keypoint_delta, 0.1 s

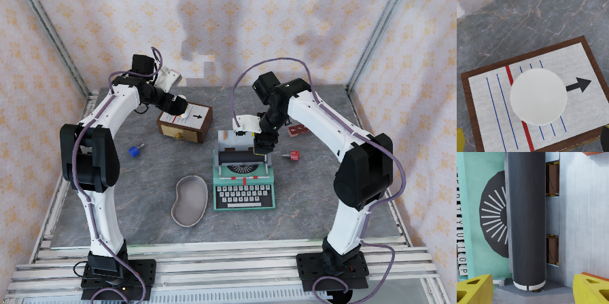R 96 688 501, -28 96 9, -3 -10 99, 50. L -183 693 676, 36 76 54, 84 0 -55, 83. Camera 866, 1 83 56, 100 -1 0

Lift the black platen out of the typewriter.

R461516491536508515535505506 L500500500504500497496500502
